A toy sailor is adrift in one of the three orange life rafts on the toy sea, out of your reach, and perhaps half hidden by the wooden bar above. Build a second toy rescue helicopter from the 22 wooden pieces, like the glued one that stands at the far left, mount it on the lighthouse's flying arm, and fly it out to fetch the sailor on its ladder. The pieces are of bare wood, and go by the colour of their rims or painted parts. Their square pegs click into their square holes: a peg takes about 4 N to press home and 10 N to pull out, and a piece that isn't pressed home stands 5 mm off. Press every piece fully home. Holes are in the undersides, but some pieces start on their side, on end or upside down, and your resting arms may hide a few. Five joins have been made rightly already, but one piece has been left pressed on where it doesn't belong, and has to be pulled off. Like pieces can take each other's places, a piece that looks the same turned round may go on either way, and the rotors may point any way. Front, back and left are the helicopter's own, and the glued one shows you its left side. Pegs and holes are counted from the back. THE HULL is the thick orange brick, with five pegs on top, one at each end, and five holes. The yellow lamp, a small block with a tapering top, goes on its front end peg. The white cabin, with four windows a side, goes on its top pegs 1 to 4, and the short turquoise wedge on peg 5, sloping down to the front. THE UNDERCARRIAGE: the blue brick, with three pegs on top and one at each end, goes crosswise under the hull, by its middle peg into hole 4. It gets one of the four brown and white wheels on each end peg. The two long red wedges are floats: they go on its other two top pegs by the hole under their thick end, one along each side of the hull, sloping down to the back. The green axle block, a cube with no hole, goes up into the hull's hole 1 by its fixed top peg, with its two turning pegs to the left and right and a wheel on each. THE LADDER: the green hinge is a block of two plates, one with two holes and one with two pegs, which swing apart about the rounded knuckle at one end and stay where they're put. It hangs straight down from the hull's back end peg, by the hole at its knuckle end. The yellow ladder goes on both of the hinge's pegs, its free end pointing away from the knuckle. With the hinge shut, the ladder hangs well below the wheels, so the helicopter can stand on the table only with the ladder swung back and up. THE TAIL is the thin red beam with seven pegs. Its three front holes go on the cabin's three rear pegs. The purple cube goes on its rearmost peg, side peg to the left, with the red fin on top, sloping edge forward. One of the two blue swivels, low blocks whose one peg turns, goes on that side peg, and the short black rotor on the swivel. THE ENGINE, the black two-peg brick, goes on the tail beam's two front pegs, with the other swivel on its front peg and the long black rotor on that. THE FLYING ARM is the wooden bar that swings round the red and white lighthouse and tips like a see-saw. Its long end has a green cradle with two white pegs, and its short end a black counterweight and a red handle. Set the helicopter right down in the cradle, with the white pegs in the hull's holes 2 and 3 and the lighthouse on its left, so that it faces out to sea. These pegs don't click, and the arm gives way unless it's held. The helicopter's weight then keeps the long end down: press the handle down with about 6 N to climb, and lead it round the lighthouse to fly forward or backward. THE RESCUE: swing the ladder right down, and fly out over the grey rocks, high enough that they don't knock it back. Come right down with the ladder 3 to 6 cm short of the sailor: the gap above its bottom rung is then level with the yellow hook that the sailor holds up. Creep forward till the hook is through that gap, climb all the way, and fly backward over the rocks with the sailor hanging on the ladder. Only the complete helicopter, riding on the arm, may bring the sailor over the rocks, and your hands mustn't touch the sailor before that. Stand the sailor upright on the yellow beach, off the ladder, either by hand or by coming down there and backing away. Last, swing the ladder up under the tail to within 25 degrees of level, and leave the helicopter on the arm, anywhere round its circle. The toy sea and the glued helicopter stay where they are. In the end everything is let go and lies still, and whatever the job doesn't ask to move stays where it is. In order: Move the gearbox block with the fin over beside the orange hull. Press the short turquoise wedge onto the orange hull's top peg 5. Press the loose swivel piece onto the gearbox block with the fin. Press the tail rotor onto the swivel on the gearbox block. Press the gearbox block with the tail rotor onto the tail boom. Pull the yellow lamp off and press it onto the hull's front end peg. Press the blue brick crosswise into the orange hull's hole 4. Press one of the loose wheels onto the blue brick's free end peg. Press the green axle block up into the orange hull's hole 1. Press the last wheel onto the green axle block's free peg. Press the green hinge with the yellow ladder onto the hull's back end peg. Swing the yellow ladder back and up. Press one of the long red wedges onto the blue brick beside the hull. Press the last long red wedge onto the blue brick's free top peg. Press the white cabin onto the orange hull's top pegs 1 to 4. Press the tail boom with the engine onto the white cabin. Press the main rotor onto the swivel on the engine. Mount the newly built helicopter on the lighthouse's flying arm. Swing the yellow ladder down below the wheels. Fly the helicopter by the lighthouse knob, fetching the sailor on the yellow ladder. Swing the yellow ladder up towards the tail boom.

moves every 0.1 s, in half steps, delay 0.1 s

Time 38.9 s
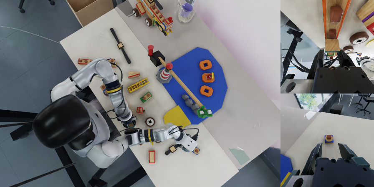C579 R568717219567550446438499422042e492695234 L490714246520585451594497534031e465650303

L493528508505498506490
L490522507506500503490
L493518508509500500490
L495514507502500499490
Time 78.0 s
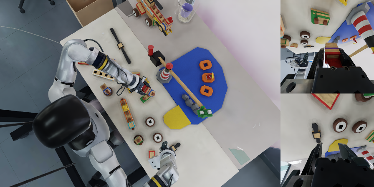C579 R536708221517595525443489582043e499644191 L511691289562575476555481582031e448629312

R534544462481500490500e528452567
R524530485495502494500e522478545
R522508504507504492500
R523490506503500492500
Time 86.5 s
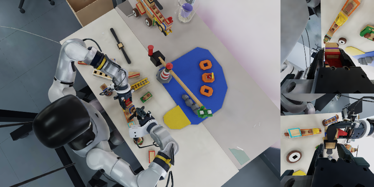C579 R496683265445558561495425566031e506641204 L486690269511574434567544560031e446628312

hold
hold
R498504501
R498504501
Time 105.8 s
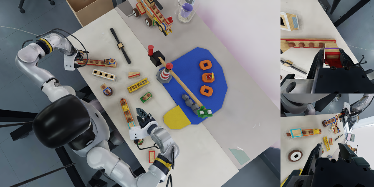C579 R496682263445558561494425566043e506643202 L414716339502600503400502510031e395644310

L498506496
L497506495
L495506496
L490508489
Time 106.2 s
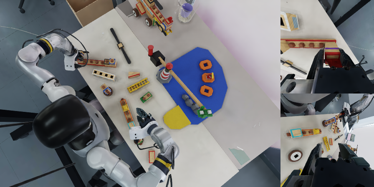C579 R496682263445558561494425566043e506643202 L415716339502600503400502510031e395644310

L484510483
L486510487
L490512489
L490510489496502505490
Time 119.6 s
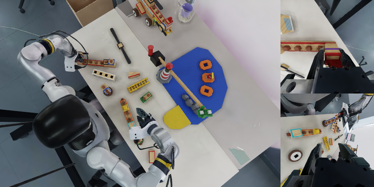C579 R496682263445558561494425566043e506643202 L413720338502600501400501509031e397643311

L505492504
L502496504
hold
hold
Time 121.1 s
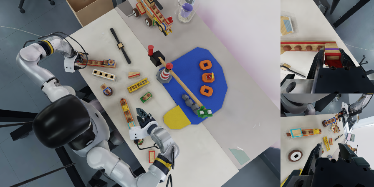C579 R496682263445558561494425566043e506643202 L413720338503600502401503512031e396644311

L494508492493498513490
L491508491505496502490
L496502497509496495490
L501498502505500497490
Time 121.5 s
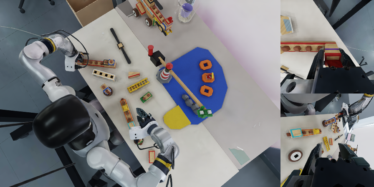C579 R496682263445558561494425566043e506643202 L413720338501600501400501510031e398643312

L502494504502500499490
L505488506504500498490
L505490506
L503494501
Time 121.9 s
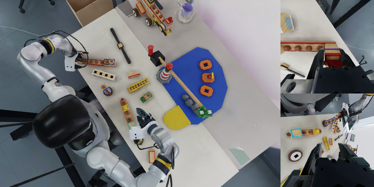C579 R496682263445558561494425566043e506643202 L414719339502600503400502509031e397643311

hold
hold
hold
hold
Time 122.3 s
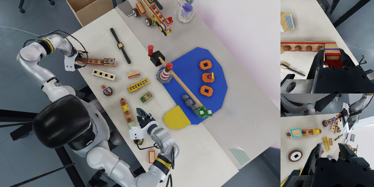C579 R496682263445558561494425566043e506643202 L414719339502600503400501510031e396644311

hold
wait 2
L500506500
L500512500
L500512500500500500514
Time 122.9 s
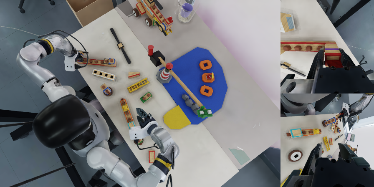C579 R496682263445558561494425566043e506643202 L414719339503600502401502510031e397643311

L495508498498500501513
L496504497498500501511
L494504497
L493504499
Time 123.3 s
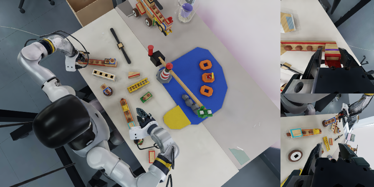C579 R496682263445558561494425566043e506643202 L415720339503600503401503511043e397643311

L493504499
L493502499
L496500500
L497494499
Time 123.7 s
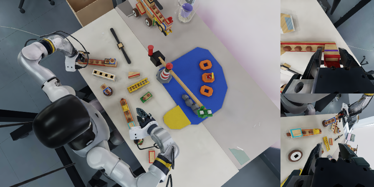C579 R496682263445558561494425566043e506643202 L414720338503600502401502510043e397643311

L498488501
L500474500
L503462501
L504446500
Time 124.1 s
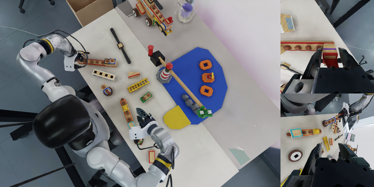C579 R496682263445558561494425566043e506643202 L413717339501600503400501510043e395644310

L506436499
L522436491500498491500
L539438484499496485500e487486480
L566438479496494475500e493482488
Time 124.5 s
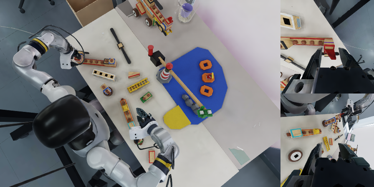C579 R496682263445558561494425566043e506643202 L413707337502600502400502506043e392644306

L595432484496496466500
L619420481493496456500
L617418468484496457500
L620420453475496457500
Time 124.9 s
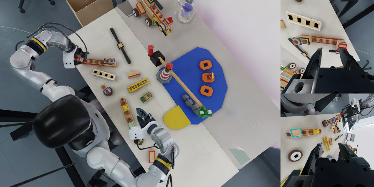C579 R496682263445558561494425566043e506643202 L428696333520598497402520503043e392642306

L624426444469496458500
L625440432461494464500
L624450426455492470500
L618466415450490481500
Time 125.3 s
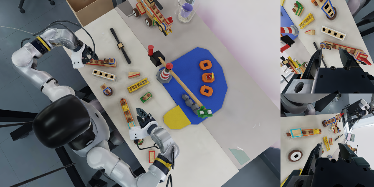C579 R496682263445558561494425566043e506643202 L449687323540589478408539493043e396641309

L617480409447488489500
L604500402445488502500
L594516399446488513500
L575536397450490522500
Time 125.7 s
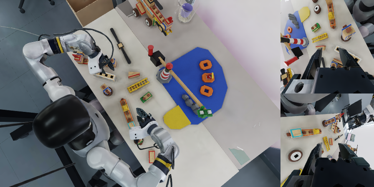C579 R496682263445558561494425566043e506643202 L468688306541578453409533477043e407642317

L559550401454490529500
L542554412466490529500e574540529
L532554420472492528500e568546521
L526544434483494520500
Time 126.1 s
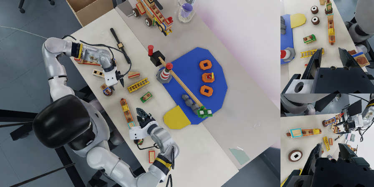C579 R496682263445558561494425566043e506643202 L475701289527572436406506467043e421647323

L527534443490496512500
L519532454497496506500
L514530461
L508514477
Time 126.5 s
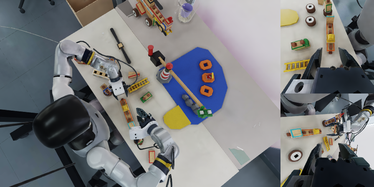C579 R496682263445558561494425566043e506643202 L478708280524571434406499465043e429653324

L505502488
L505494497
L503492496
L503492496
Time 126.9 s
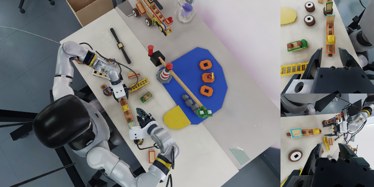C579 R496682263445558561494425566043e506643202 L478709279524571434406499465043e430654324

L503492496
L504492498
L504492498
L504494500
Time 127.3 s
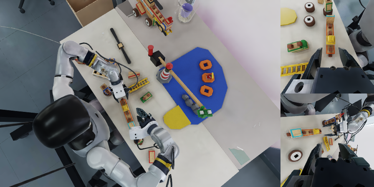C579 R496682263445558561494425566043e506643202 L478709279524571434406500465043e430654324

L502496499
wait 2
Re499498498
R501500497498500496500e498498496
R503502494e497496495
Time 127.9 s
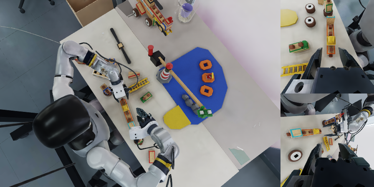C579 R497681263445558561494425566043e506643201 L479708279525571434406500465043e430654324

R504504491496500493500e495494496
R505504488495500491500e495492494
R507506483494500489500e493490490
R507510478492500489500e493492490
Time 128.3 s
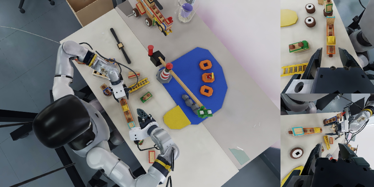C579 R498681262448561560490426567043e505642200 L479708279525571434406500465043e430654324

R508512476491500487500e492490489
R508514473491500487500e491492487
R509514470489500488500e491492487
R510516468489500488500e489494483
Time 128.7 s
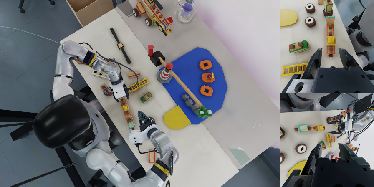C579 R500682258454567558484430569043e503640198 L479708279525571434406500465043e430654324

R507516467491500487500e489496483
R507516467491500487500e487498480
R506516468492500489500e487500480
R506518468493500490500e488504481
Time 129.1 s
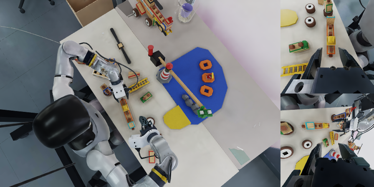C579 R502683253461573557480433572043e500640194 L479708279525571434406500465043e430654324

R503520471494500489500e488508481
R500518475497498490500e490512481
R497516481499494489500e492516481
R493518486501494493500e496524484
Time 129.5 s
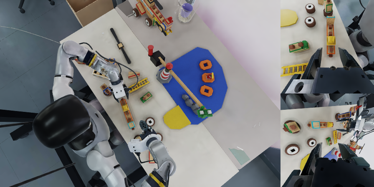C579 R502684249466575557475434571043e498642190 L479708279525571434406500465043e430654324

R486526487498492496500e499532485
R479538486495490503500e502538487
R472550485490488507500e506538495
R468548490492486506500e508534498
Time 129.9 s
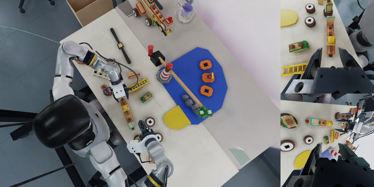C579 R501686250466573559467432565043e499647188 L479708279525571434406500465043e430654324

R468540499496480502500e511534503
R467532506499476498500e516532510
R463532508498472496500e519530515
R457532509497468495500e522526520
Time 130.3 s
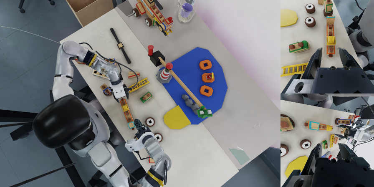C579 R495690253459571557458430558043e501654190 L479708279525571434406500465043e430654324

R456530512498464492500e525524525
R456528512497462490500e526520532
R457528509496460488500e528516535
R458528506494460485500e528510540
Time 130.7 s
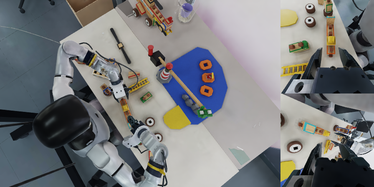C579 R488692257451572549442431543043e506658196 L479708279525571434406500465043e430654324

R461528503495458482500e527504542
R463528499494456480500e526498545
R469526496492456477500e525492548
R473526492491456475500e523486549
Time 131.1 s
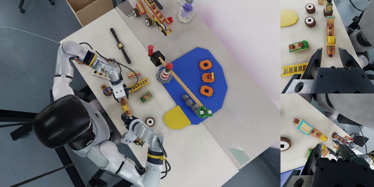C579 R481695259449578536424439524043e511658204 L479708279525571434406500465043e430654324

R479528486490458472500e520480546
R487528484489460470500e515476546
R495526482490462469500e513474545
R504524482490464469500e510470540
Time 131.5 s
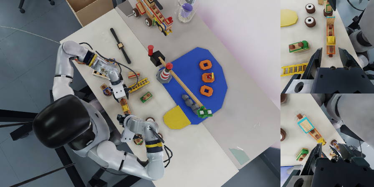C579 R478698258456588521411455504043e515654213 L479708279525571434406500465043e430654324

R510522481489466467500e507468539
R514520479489468467500e503466537
R518520479489472467500e501466531
R524516481492474468500e497466529
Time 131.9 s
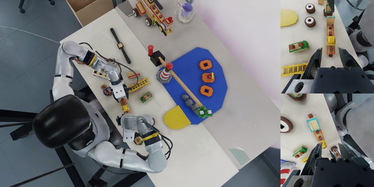C579 R480700256471595509405473486043e516649220 L479708279525571434406500465043e430654324

R525514482493478470500e496468527
R527510483491480471500e496470522
R527508486493482474500e495474521
R527506488492486477500e493476517
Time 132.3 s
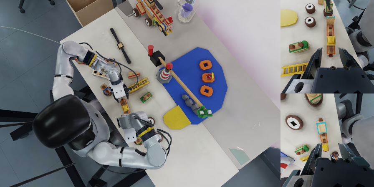C579 R483701254485599503405487473043e515643225 L479708279525571434406500465043e430654324

R526506489494488480500e495480512
R522504491495490482500e495482512
R519504492497494486500e497488506
R513502495497496490500e497492504
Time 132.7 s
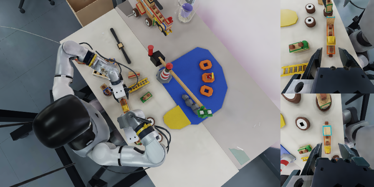C579 R486701252495600500406495467043e514640227 L479708279525571434406500465043e430654324

R510502497499498494500e498496501
R508502498
R508502498
R509502500
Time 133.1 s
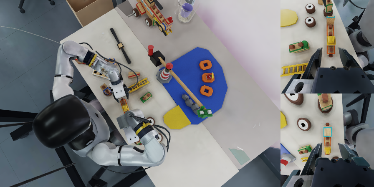C579 R486701252496600499406496466043e514639228 L479708279525571434406500465043e430654324

R507500501
hold
hold
hold
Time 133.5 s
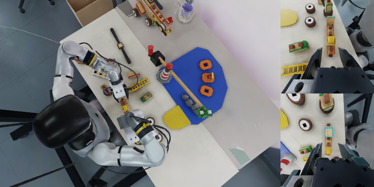C579 R487701252498600499406497466043e514640227 L479708279525571434406500465043e430654324

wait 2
R502506499 L499498489496498500500
R505512497501496502500 L500496478493496499500
R504528498 L503506471496496500500
R501536502 L505518470
R498542505 L507524471
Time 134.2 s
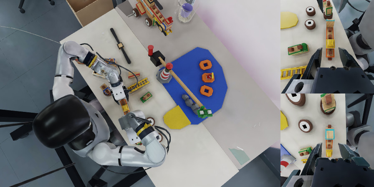C579 R488705251497600498407497464043e515643227 L479709274526569433407500464043e432655324

R500542504 L507528474
R502544504 L506530477
R502544504 L509532482
R500544504 L507532483
